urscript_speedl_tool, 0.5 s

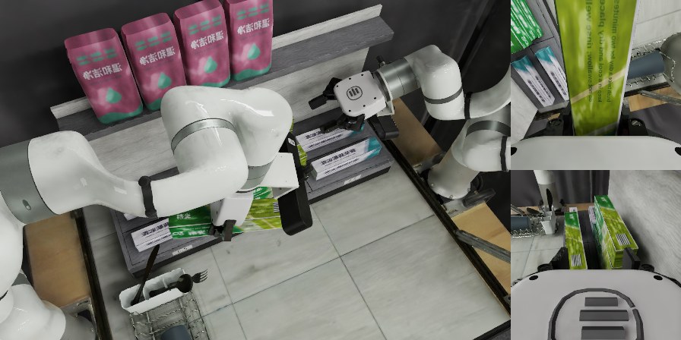R 153 782 616, -88 40 -24, -27 -1 96, 68. L -64 678 304, -27 96 -6, 11 -3 -99, 39. Camera 1070, 1 86 51, 100 -1 0

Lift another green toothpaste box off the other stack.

speedl(in_tool([-0.013, 0.050, 0.031, 0.00, 0.00, 0.00]), a=5) # right
rq_move(62) # right
speedl(in_tool([0.035, 0.023, -0.021, -0.67, 0.21, -0.01]), a=5) # left
rq_move(181) # left
